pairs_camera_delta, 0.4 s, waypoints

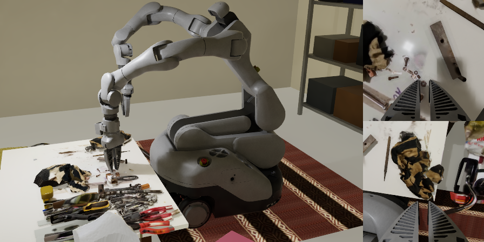R -297 -40 2154, 0 94 34, -49 -30 82, 21. L -307 212 1829, 0 94 34, 65 -26 72, 22. Base. Camera 844, 0 -94 -34

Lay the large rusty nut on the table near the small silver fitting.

R: position x=-1 y=+0 z=+0 rotation rx=+0.2 ry=+0.8 rz=+0.0 grip=+1 | L: position x=+0 y=+3 z=-1 rotation rx=-0.5 ry=+0.3 rz=-0.2 grip=-12 | base forward=+0 left=+0 turn_left=+0.0
